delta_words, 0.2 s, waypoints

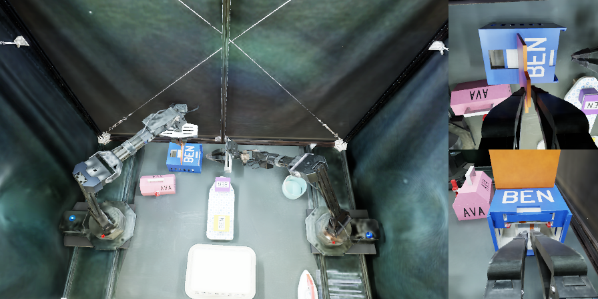R -47 1173 529, -99 14 5, 5 0 100, 0. L -156 1057 535, 3 100 4, 100 -3 -3, 4. Camera 1255, 2 90 43, 100 -2 0

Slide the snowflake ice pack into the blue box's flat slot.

R right 0 L left 7 down 6 away 1 tipleft 1 close 4
